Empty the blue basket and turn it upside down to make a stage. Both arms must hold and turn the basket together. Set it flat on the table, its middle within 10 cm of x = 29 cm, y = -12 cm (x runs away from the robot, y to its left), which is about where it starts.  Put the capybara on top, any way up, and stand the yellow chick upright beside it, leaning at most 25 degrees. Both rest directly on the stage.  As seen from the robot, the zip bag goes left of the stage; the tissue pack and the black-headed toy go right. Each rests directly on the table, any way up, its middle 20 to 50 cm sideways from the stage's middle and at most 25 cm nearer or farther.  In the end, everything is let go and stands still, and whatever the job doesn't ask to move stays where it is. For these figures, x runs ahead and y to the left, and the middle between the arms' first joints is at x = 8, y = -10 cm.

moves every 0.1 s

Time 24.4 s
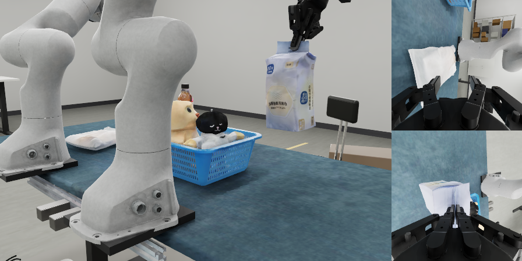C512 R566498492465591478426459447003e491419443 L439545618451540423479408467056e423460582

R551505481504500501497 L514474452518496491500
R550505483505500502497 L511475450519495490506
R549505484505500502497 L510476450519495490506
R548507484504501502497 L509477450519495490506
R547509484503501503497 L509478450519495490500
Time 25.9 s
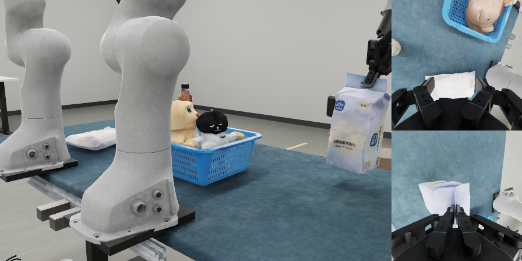C512 R604520469459590486428458445003e518432452 L459520584482595473457468416078e391417524

R532525492 L503491465512495490500
R527524495 L502492467511495491500
R523522498 L503494470510495491500
R521521499500499497497 L505495472510495491500
R517516500500499497497 L502498476507496493500
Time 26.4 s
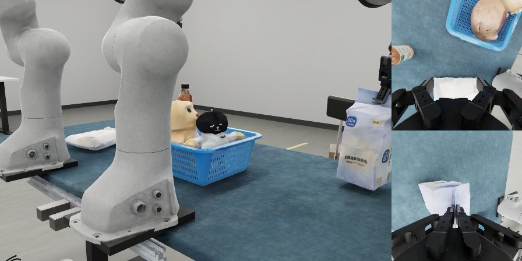C512 R610529467459590486428458445003e524437453 L463515577491599489456486411079e380418510

R514512500 L501499477505496493505
R512509501 L500500480504496494505
R512508501 L501501481504496494500
R511508501 L502501481504497494500
R511508501 L502501481504497495500
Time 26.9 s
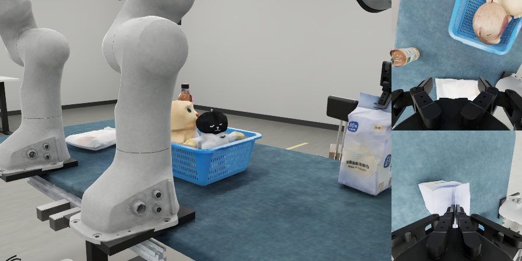C512 R611531466459590486428458445003e525438454 L464512573495600497456495410084e375419504

R510507501499499498535 L501501481503497495500
R510506501499499498535 L501501481503497495500
R510505501499499497533 L500502484502497495500
R510505501499500497525 L499504486500497496500
R509505501499500498517 L497506488499497497500
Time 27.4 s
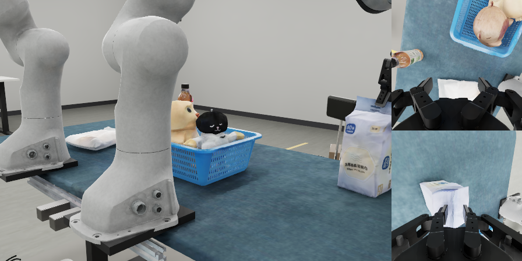C512 R611531466459590486428458445034e526438454 L465510571498600502457501410084e372421501

R509505501499500498509 L497507490498497497500
R509505501 L498507490498497497500
R509505501 L498507490498497497500
R509506501 L498507490498497497500
R508506501 L498506490498497497500
R506505500 L498506490498497497500
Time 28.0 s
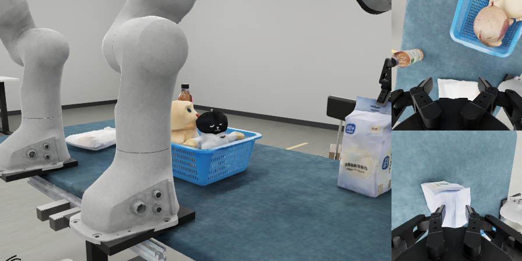C512 R612532467459590486428459445039e526439454 L465510571498600502457501410084e372421500

R505504501 L498506490498497497500
R505503501 L498506490498498497500
R504502501 L498507490498498497500
R504502501 L498506491498498498500
R504502500 L499505492
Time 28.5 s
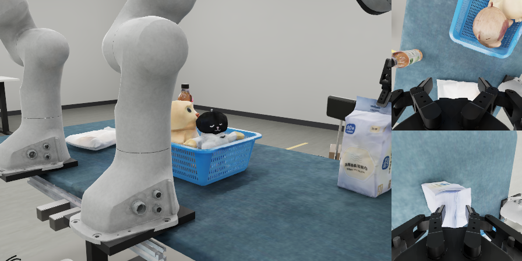C512 R612532467460590486428459445039e526439454 L465511570499600501458501409084e371421500

R504502500 L499504493
R504503500 L499504493
R503503501 L499504493
R503503501 L499504493
R503503501 L499503493
R503503501 L499503495
R503503501 L499502497
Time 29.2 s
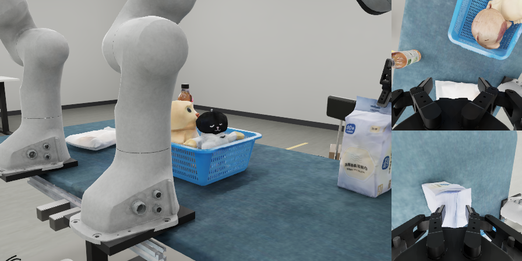C512 R613532466460590486427459445039e526439454 L465512569499600501458500409084e370421500

R503502501
R502502501
hold
hold
hold
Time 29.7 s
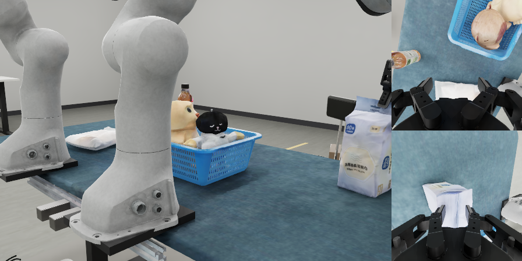C512 R613533467460591486427459445039e527439454 L465512568500600500459500409084e370421500

hold
hold
hold
hold
hold
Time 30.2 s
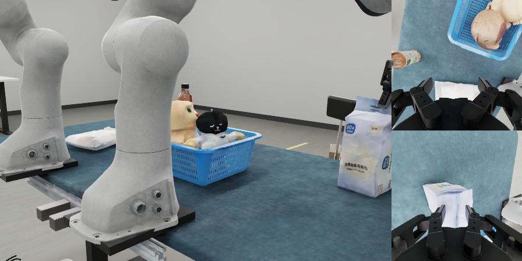C512 R613533467461591485427459445039e527439455 L465512568500600500459500409084e369421500

hold
R503493501
R506486502
R510470505
R512457507
R502458509
R491464510
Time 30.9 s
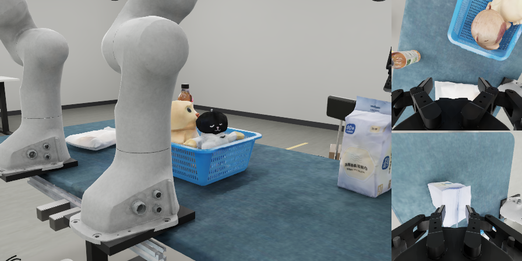C512 R617522469462592485427461444039e527440455 L465512568500600500459500409084e369421500

R474480510500501502506
R459490511499501502506
R447495511499501502508
R439497510
R437498509500501500507
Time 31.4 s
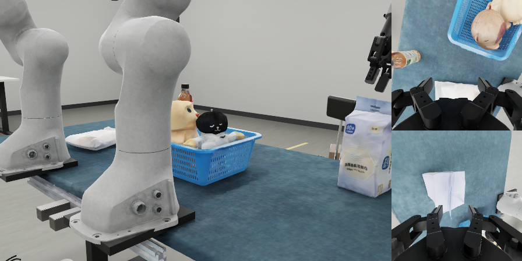C512 R607520475460591485428459444049e521435455 L465512568500600500459500409084e369421500

R436498507
R436499505499501499507
R436499504
R436500504498500498507
R436501504
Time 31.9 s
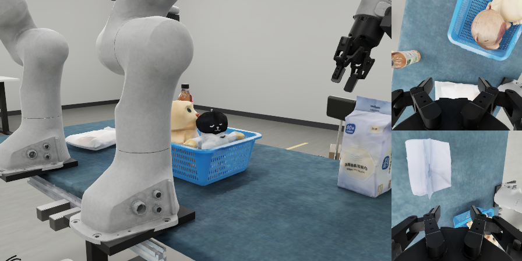C512 R589521480459590486428459444058e508426451 L465512568500600500459500409084e369421500

R437501504499500498507
R437501504
R438501504498500498507
R438501504498500497500
R439502504498499497507
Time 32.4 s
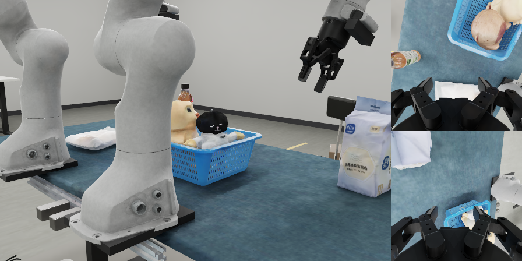C512 R571522485459590487428459445067e497421445 L465512568500600500459500409084e369421500

R439502504498499497500
R439502503498499497506
R440502503499500497500
R440503503499500497506
R440503504
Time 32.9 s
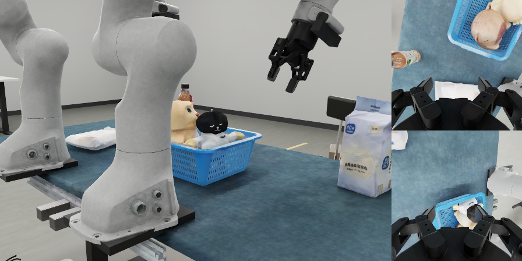C512 R553523489459590485428458444076e487418439 L465512568500600500459500409084e369421500

R440503505500501497507
R440503506
R441505504499500496507
R442507503498500494500
R445512500496499488500
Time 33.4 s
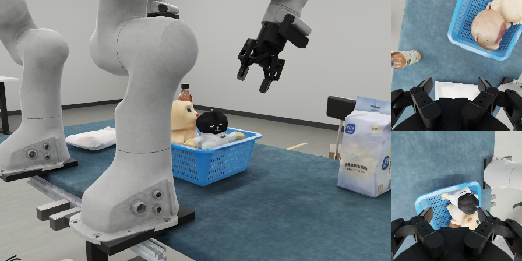C512 R535524494461591484428459444084e477417432 L465512568500600500459500409084e369421500

R448516497495498482500
R452520493493496478500
R458520488492496476500
R467518486493496478500
R474515484494497480500
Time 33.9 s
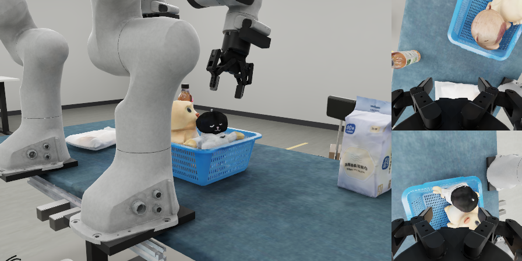C512 R520530497481595477423471443084e467417425 L465512568500600500459500409084e369421500

R481513484495497482500
R486512485496498484500
R488511485496498486500
R490509486496498488500
R493508486497499489500
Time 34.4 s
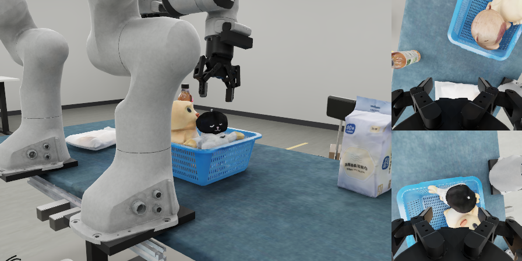C512 R514533496494596473421479442084e462418422 L465512568500600500459500409084e369421500

R494508487497499489500
R494508487497499489500
R493508487496498489500
R495506487497498491500
R498505487498499492500
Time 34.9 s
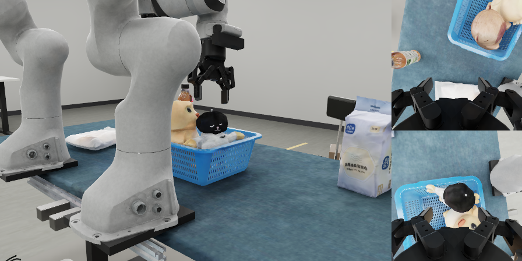C512 R511534496500596471421482442084e460419421 L465512568500600500459500409084e369421500

R501504487498499493500
R502504487498500494500
R502504487498500494500
R501504487498500494500
R501504487498499494500
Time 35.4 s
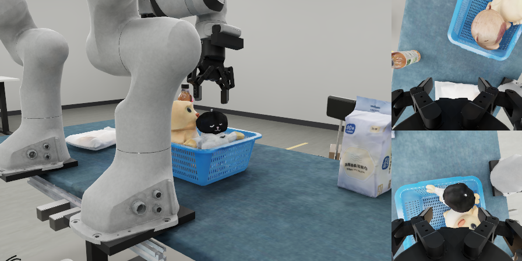C512 R511534496501596471421483442084e460419421 L465512568500600500459500409084e369421500

R501504487498499494500
R501503488498499494500
R501503488498499494500
R502503488499499494500
R502503488499499494500
R502503487498499494500
R501504487498500495500
R501504487498500495500
R501504487498500495500
R501504487498500495500
R501504487498500495500
R501503489499499495500
R501501492500499496500
R501500496
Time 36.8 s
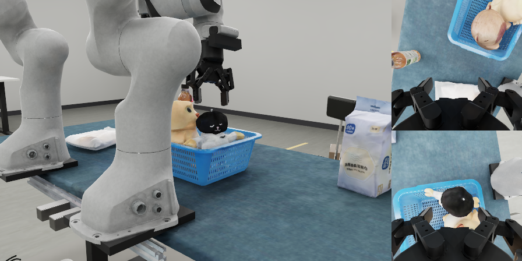C512 R511535494504595470420485441084e458419419 L465512568500600500459500409084e369421500

R501499498
R502499499
hold
hold
hold
R501504498498499498500
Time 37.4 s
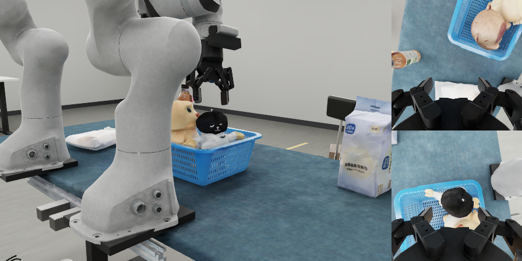C512 R512535493505595470420486441084e458419418 L465512568500600500459500409084e369421500

R501507496496498498500
R500516493493495496500
R499524491491493495500
R500531490491494496500
R501534489492496497500
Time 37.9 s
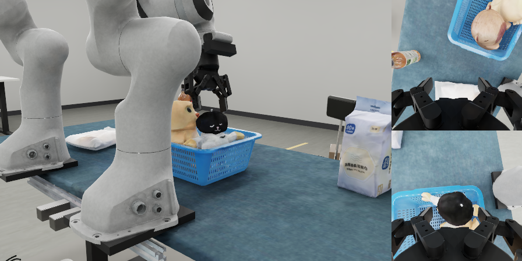C512 R511541490514592464424487437084e458419421 L465512568500600500459500409084e369421500

R502530491495498499500
R504526493497499501500
R504518496
R504511498
R503507500
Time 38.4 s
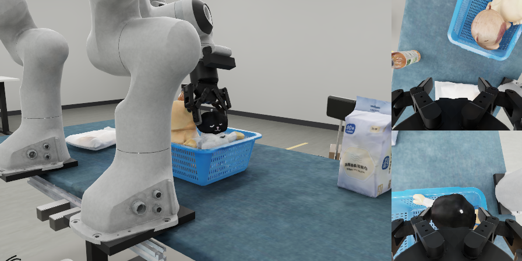C512 R512548487515591461425485436084e461418425 L465512568500600500459500409084e369421500

R503504501
R503503501499501500460
R503503501499501500460
R503503501499501501460
R502504500499501501460
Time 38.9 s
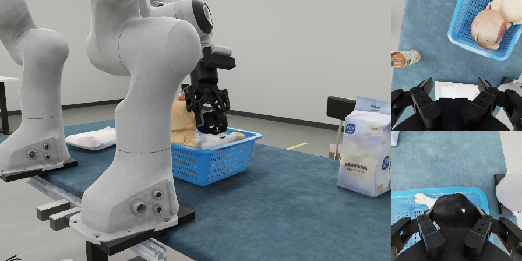C512 R512548487516591462425486436070e461418425 L465512568500600500459500409084e370421500

R502504500499501501460
R502504500499501501460
R502504500499501501460
R502504500
R502504500
R502504500
R502504500
R502498500
R503492500
R504476502
R504460502
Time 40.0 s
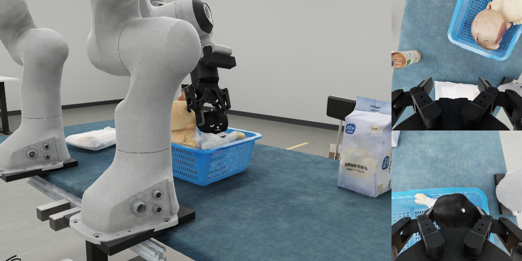C512 R512546488516591461424486436070e460418424 L465512568500600500459500409084e370421500

R505444503
R504432504
R502430504
R499432504500499504490
R497446503500499504490
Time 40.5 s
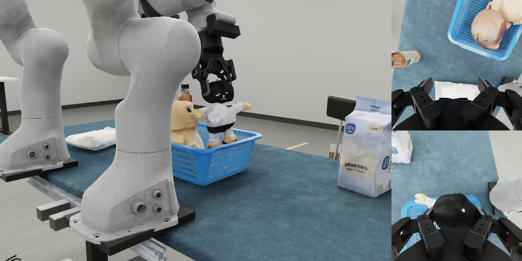C512 R516526489518590460423488437070e454421417 L465512568500600500459500409084e370421500

R495459502500499505490
R493474501500499505490
R493484500500499506490
R492490499500499506490
R492492499500499506490
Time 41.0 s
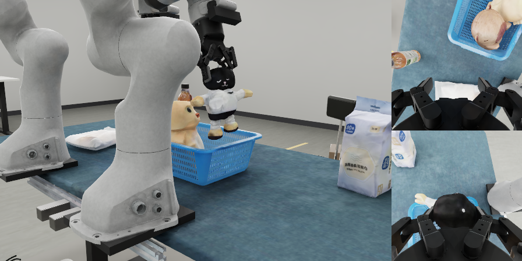C512 R516520490518590461423488437070e453422414 L465512568500600500459500409084e370421500

R492492499500499506490
R492492500500499505490
R492492500500499505490
R492492500500499505490
R492492500500499505490
R492492500500499505490
R494492500500499504490
R496493500500499503490
R498496500
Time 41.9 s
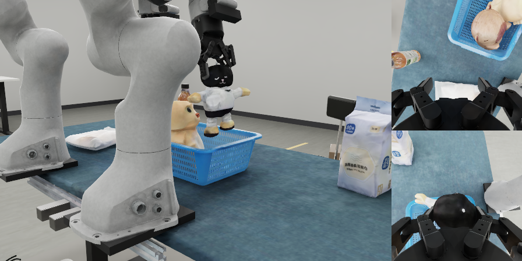C512 R515518489515591460424485437070e452422414 L465512568500600500459500409084e370421500

R498498500
R498500500
R498500500
R498500500
R498500500
R498500500
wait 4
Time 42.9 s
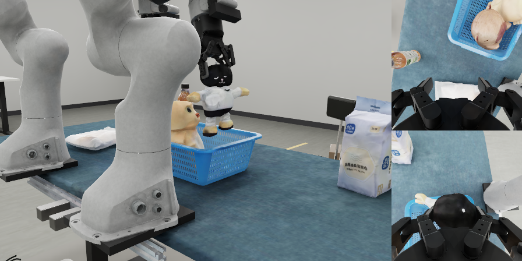C512 R515518489515591460424484437070e453422414 L465512568500600500459500409084e370421500

hold
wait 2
R505500501500499502490 L501500498
R509500502501497504490 L502500496
R521501503501494508490 L504501491
R531502505501491511490 L506502486
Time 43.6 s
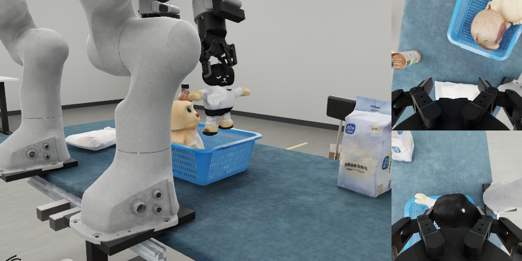C512 R517517489511592462428481434070e454421414 L465512567500600500458500409084e370421499

R542505507501489514490 L508503479
R550506509502487516490 L510503474
R556508511501486516490 L512504469499498500500
R559509511501486516490 L512505466
R559509512501485516490 L512505465
